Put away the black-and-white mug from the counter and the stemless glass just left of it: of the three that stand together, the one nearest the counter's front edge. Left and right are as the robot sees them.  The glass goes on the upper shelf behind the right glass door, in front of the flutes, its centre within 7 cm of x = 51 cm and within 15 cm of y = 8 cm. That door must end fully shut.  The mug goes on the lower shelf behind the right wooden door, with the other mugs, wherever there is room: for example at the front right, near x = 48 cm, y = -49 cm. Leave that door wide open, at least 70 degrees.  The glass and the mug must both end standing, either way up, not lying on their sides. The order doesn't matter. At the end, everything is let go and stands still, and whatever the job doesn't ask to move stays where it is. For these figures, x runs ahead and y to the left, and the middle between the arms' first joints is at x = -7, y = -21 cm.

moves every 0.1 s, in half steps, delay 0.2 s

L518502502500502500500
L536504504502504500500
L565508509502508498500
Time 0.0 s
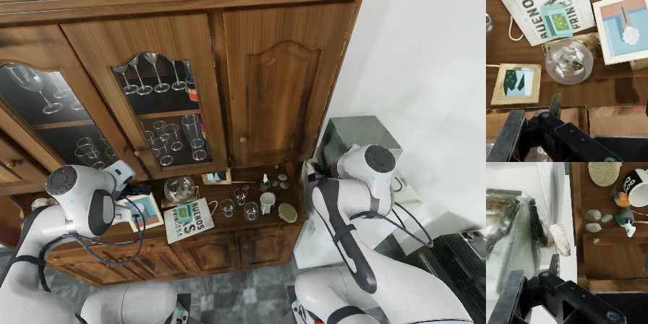C549 R570666374498588548400501493088e567624224 L391667364497588547400499496088e415623216

L591510512504510498500
L609510516506512497500
L585506511506508497500
L586510509509508495500
L588512509509510495500
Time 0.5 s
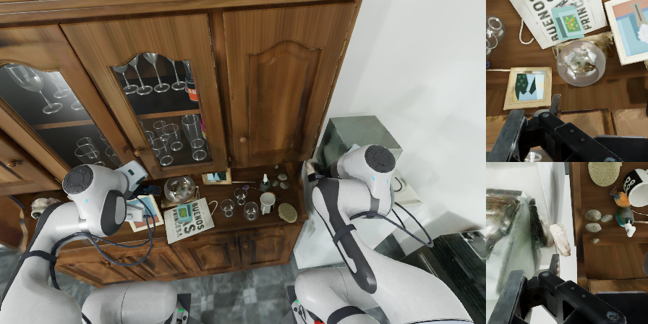C549 R570666374498588548400501493088e567624224 L404670366499588547400498502088e413623215

L599514511509510495500
L586512507509508495500
L590514508509508495500
L592518508507510495500
L601524511507512495500
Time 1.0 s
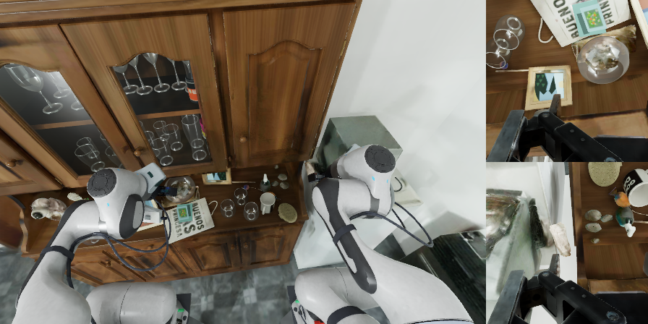C549 R570666374498588548400501493088e567624224 L416672367502587550400498508088e410623216

L586520509507510495500
L587526511505510494500
L589530513505510494500
L599536515505510494500
L585530513503508494500
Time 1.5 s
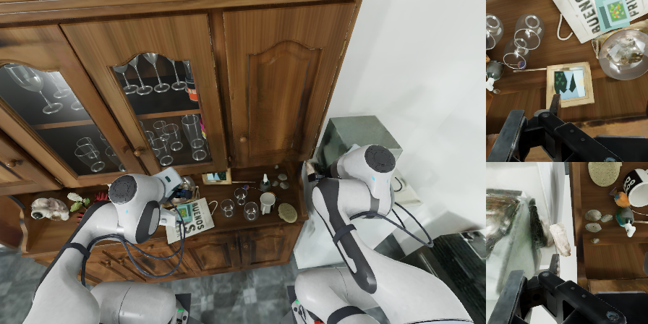C549 R570666374498588548400501493088e567624224 L430676369506585552401498515088e406622217

L585534513503508494500
L587538513503510494500
L595544514505510492500
L582538509503508494500
L582544509503510494500
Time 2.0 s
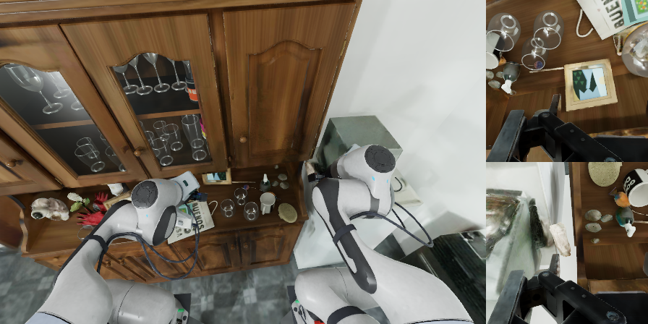C549 R570666374498588548400501493088e567624224 L444683371510583554402498521088e405616223

L584546509503510494500
L591552510503510492500
L578546508501508494500
L578550508501508494500
L580554508503510494500
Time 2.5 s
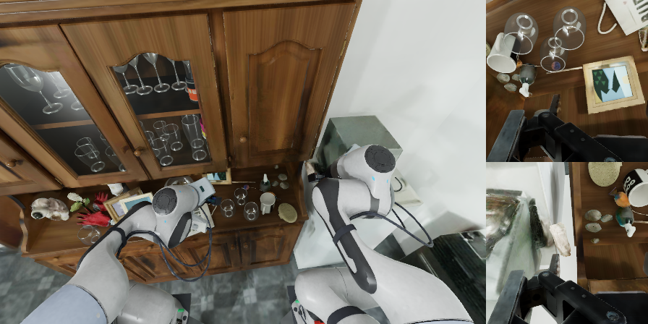C549 R570666374498588548400501493088e567624224 L458692373515582555404498528088e407609234

L586558509503512492500
L574550506501508492500
L572558506501508494500
L574560508501508494500
L579564510503510494500
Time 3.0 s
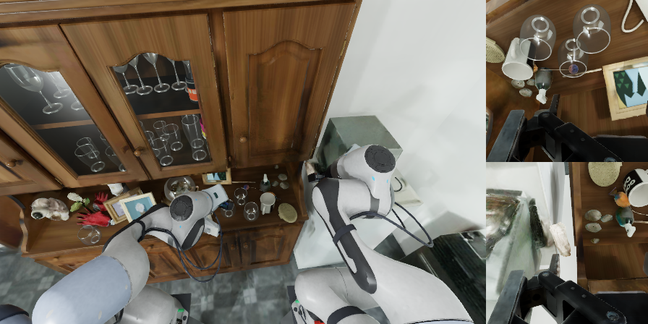C549 R570666374498588548400501493088e567624224 L469701374519581556406499534088e411603246

L563554515503508494500
L560558518503508494500
L562562523502508496500
L568568521502510496500
L560556518500508496500
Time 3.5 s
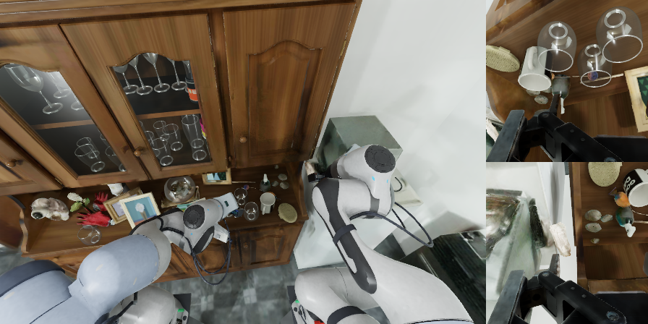C549 R570666374498588548400501493088e567624224 L480714374524579556409498541088e421599262

L560560518501508494500
L558558520501510492500
L556560518503510492500e559518605
L554558518505510492500e567524592
L546544517505508492500e557522572
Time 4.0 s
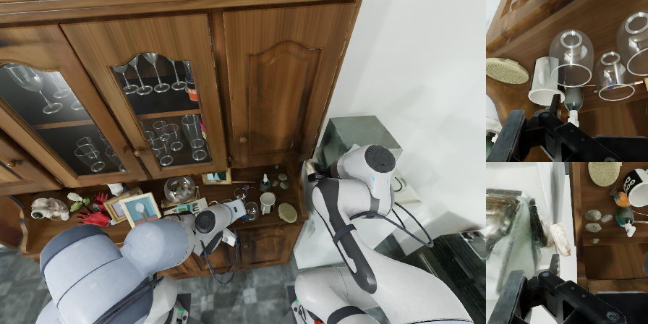C549 R570666374498588548400501493088e567624224 L487725375526579555411498545088e432600276

L546542517505508494500e560526561
L543542513503508494500e561528551
L537538510501508494500e558528538
L525534513
L514528516
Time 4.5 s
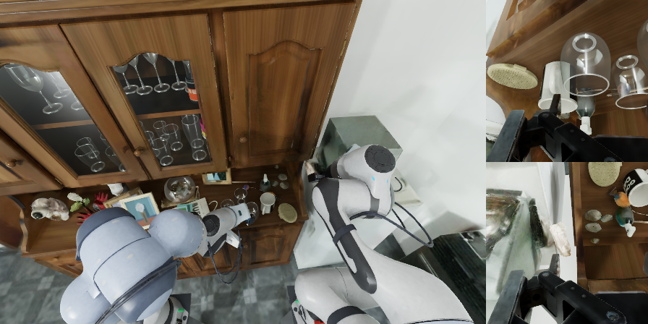C549 R570666374498588548400501493088e567624224 L494731376533578554413502550088e439603284

L515526514508500503500
L519526512508502503500
L517524512508502503500e560528502
L512522515506502503500
L510518517506502503500
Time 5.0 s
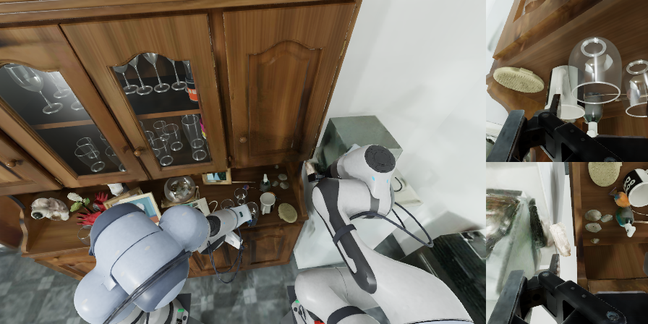C549 R570666374498588548400501493088e567624224 L495734376533578554414502550088e443605287

L508512517
L508508515
L509508513
L507508513
L507508513
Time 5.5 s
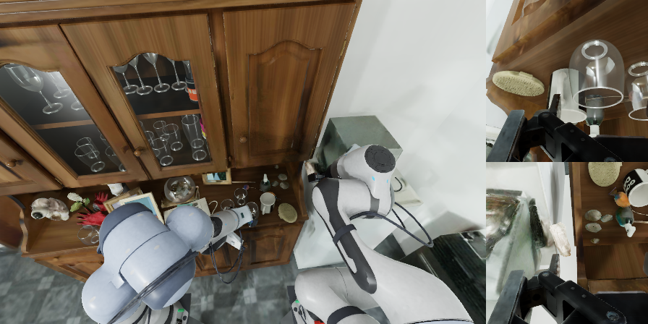C549 R570666374498588548400501493088e567624224 L496736376533577554414501551088e446606288

L507508513
L507508513
L507506513
L507508511
L505506509
L505506509
L505506509
L505504509
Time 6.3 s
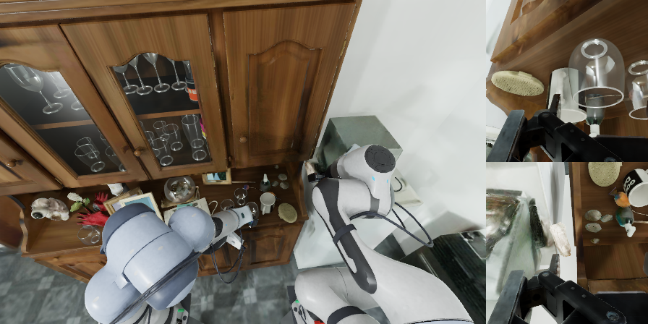C549 R570666374498588548400501493088e567624224 L496736377533577555414500551088e447607288

L505504509
L505504507
L505506507
L505506507
L505506507
L505504507
L505504509
L503504508
L503504506
L503504506
L504504504
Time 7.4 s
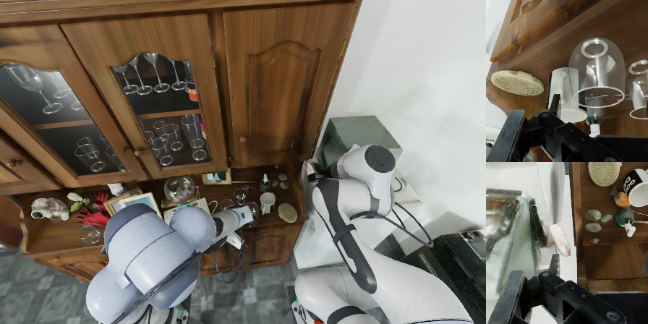C549 R570666374498588548400501493088e567624224 L496736377533577555414500551088e448607288

L504502504
L505508509
L508514515
L513530528
L516542538
L519552546
L519554548
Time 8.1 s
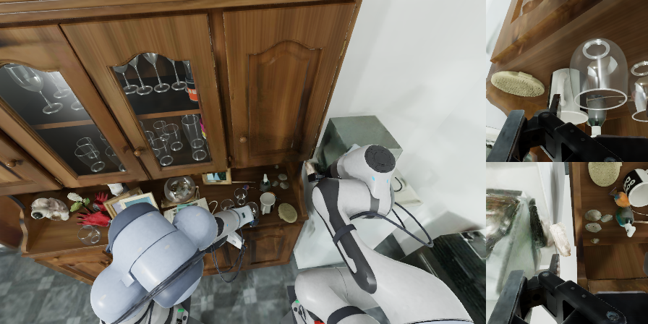C549 R570666374498588548400501493088e567624224 L497738379533577554414501551088e451609290

L520546542
L520538536
L519528530
L519520526
L518514524
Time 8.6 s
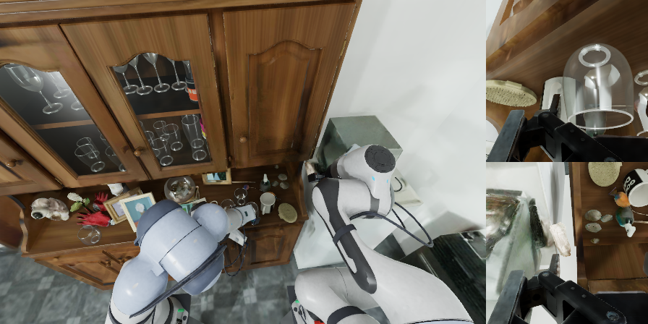C549 R570666374498588548400501493088e567624224 L499747384532577555414500551088e460617296

L516510522
L516508522
L516508522
L516504520
L514498518
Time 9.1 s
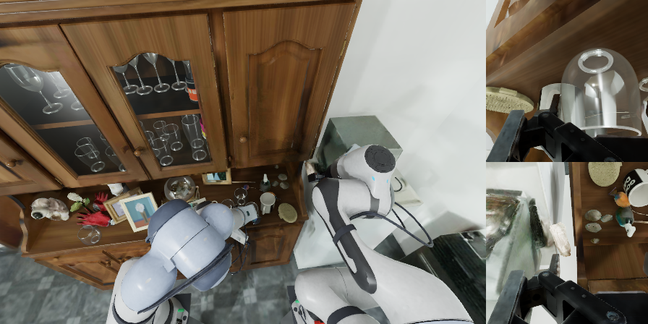C549 R570666374498588548400501493088e567624224 L500752387531578554414499550088e463620298

L512494515
L510488515504502496500
L511486513506502497500
L509486513506502497500
L509486513506502499500
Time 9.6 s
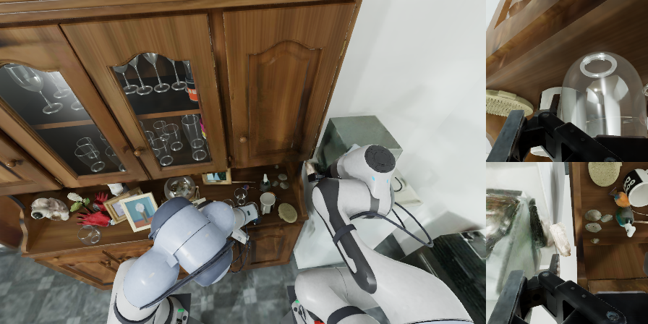C549 R570666374498588548400501493088e567624224 L501753387532578553413501550088e463621301

L506484515506502499500e502500496
L506480517508502499500
L504480517508502499500
L506482515508502499500
L506482515508502499500
L506482515508502499500
L506482515508502499500
L504480515508502499500e503500492
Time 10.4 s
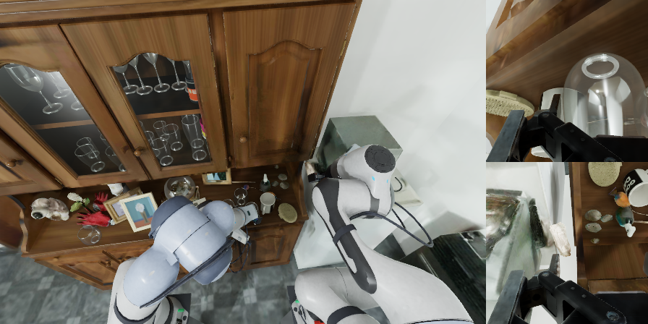C549 R570666374498588548400501493088e567624224 L501753387532578553413501550088e463621301

L504480517508502499500e503500492
L504480517508502499500
L504480515508502499500
L506480515508502499500
L506480515508502499500
L506480515508502499500
L504480515508502499500e503500492
L504480517508502499500e503500492
L504478517508502499500
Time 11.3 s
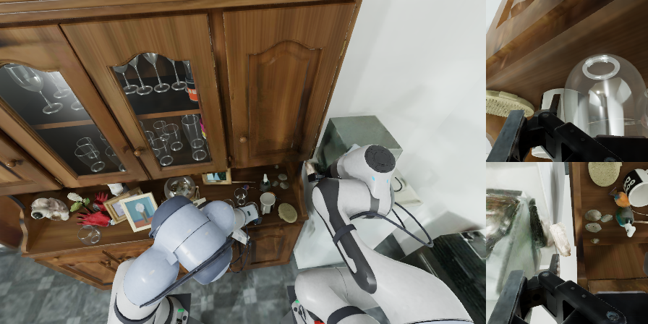C549 R570666374498588548400501493088e567624224 L501754387532578553413501550088e463622301

L504480517508502499500
L504480515508502499500
L504480515508502499500
L504480515508502499500e503500492
L504480517506502501500
L504478517504500502500
L504478517502500502500
L503480514500498504500
L503480512
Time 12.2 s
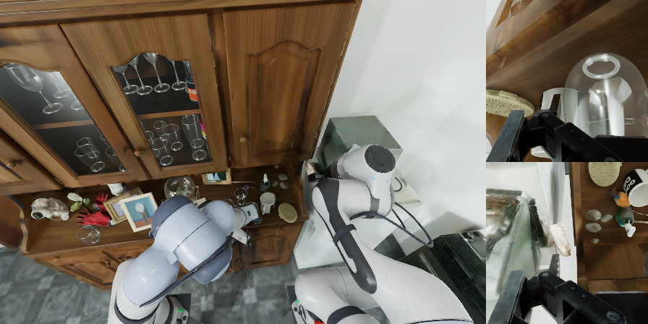C549 R570666374498588548400501493088e567624224 L502753387532578553413501550088e463622302

L501480510
L503478508
L501478506
L501478506
L501476506
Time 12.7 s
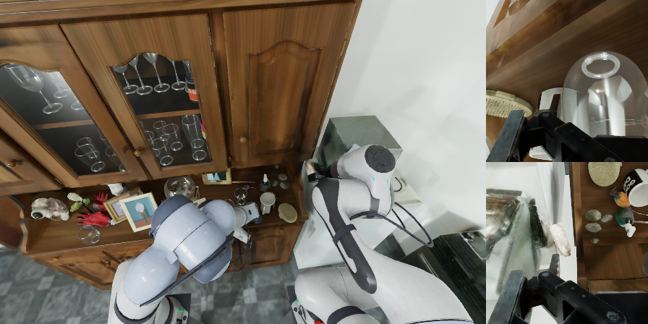C549 R570666374498588548400501493088e567624224 L502754388531579553413501549088e462621302

L501476506
L501476506
L501476506
L501476506
L499478506
L500484502
L498490500
L494498497
L494502497
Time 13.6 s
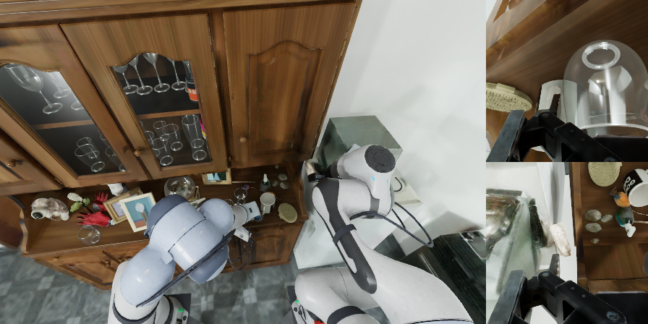C549 R570666374498588548400501493088e567624224 L503751389530579553413500549088e461620301

L492504497
L494502497
L492502497
L494502497
L494502497
L494502497
L494502497
L494502497
L494502497
L494502497
L494502495500500502460
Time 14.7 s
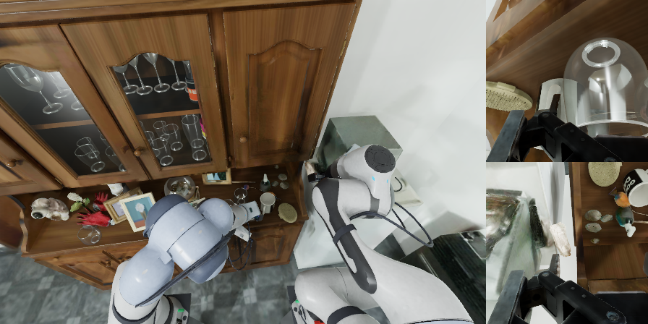C549 R570666374498588548400501493088e567624224 L503751389530579554413500549088e461619301

L494502495500500500460
L496502496500500500460
L498500496500500500460
L498500496500500500460
L498500496500500500460
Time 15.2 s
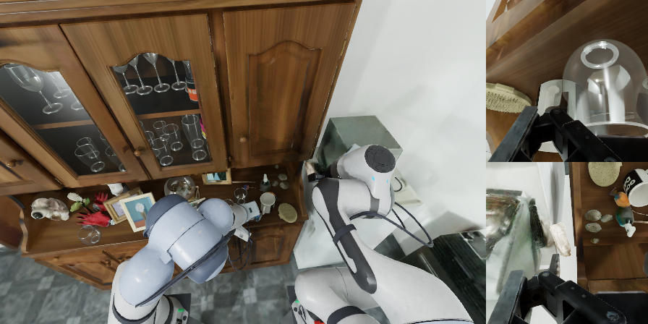C549 R570666374498588548400501493088e567624224 L502751389530579554413500549072e460619301

hold
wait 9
L500492496500496500490
L497482492500492500490
L492458483500482500490
L488434477500472500490
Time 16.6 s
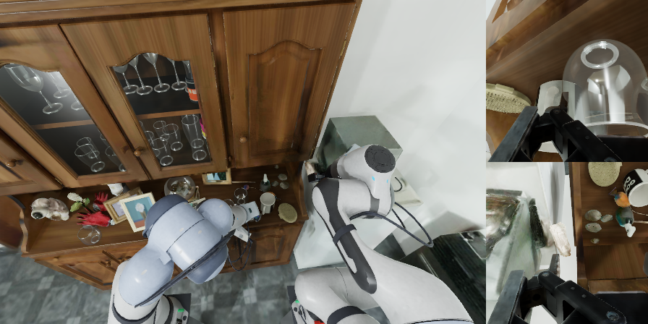C549 R570666374498588548400501493088e567624224 L501751388528579554411500546072e460617296

L493410473500470498490
L500396466500474498490
L503404468500480496490
L499406474500484496490
L494404483502486496490
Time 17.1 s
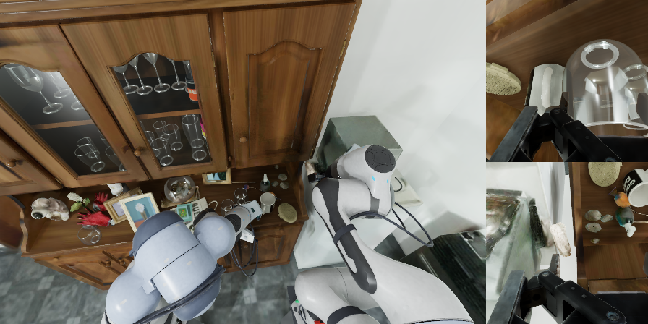C549 R570666374498588548400501493088e567624224 L499738384518579559405498531072e457613282

L491398491504486496490
L498414498506490497490
L494412499508492497490
L485406504510490499490
L477390508512488501490
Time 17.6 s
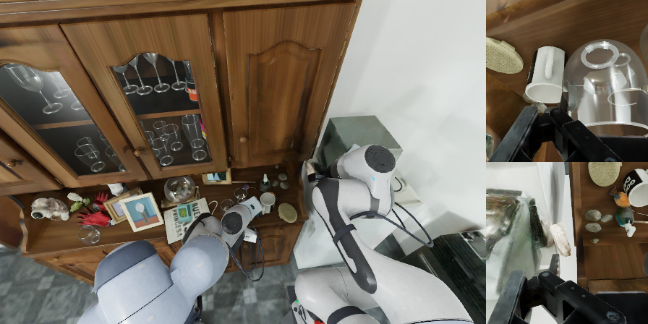C549 R570666374498588548400501493088e567624224 L497725378515579559403501523072e449608264

L483398512516490502490
R490498501500500504500 L481388512520490504490
R478496502499500508500 L473380509520490504490
R468494503499500510500 L463370508520488504490
R466494502499500510500 L469380509522490504490
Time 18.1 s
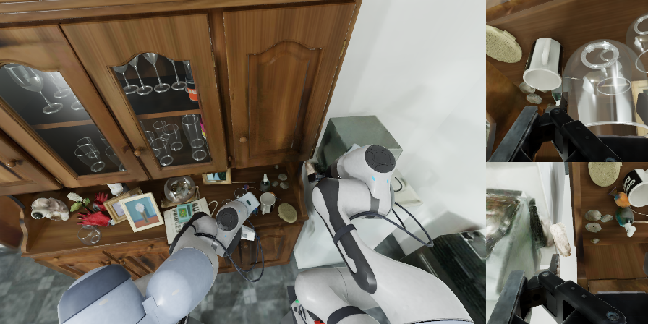C549 R570666374497588548400500493088e567624224 L491714376512581558401502517072e441607251

R443490504498500518500 L465376506522490504490
R421486504497500524500 L459376504520490504490
R405480506497500530500 L451368503520488502490
R419480505497500524500 L459380504520490502490
R417478507497500524500 L458380500520492502490
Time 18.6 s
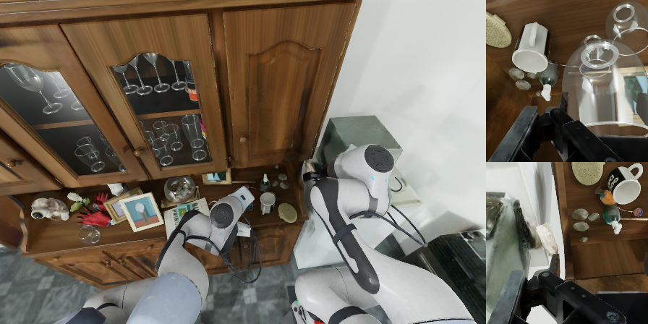C549 R561665375488587548401490493088e570624224 L484702375508579560401501512072e437611239

R411478509495500526500 L452378495518492502490
R398478511495500530500 L444372494518492502490
R416480513495500524500 L454384495518494502490
R414480515495500524500 L452382493518494502490
R410480515495500526500 L447382490518494504490
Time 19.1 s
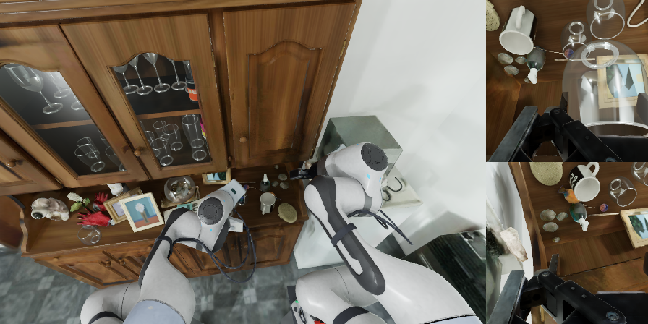C549 R544662374473585546404474492088e575623226 L475688374505578563400501507072e433617227

R398478515497500528500 L439376491516492504490
R416480513495500524500 L447386492516494504490
R412480513495500524500 L443384492517494506490
R408478512495500524500 L441382490517494506490
R398476513495500526500 L433376489517492508490
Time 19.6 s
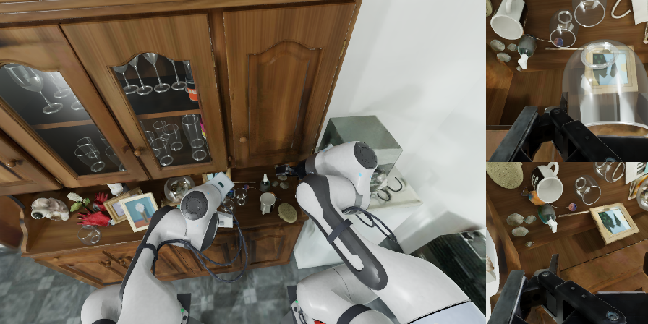C549 R530659375461580545409460492088e580621230 L466677373505577564400503504072e430623219

R414480513496500522500 L443388488517494508490
R412480513496500522500 L439384487517494508490
R408478512496500522500 L437382487515494508490
R398474513495500524500 L427374486515492508490
R414478511496500520500 L439384487515492508490
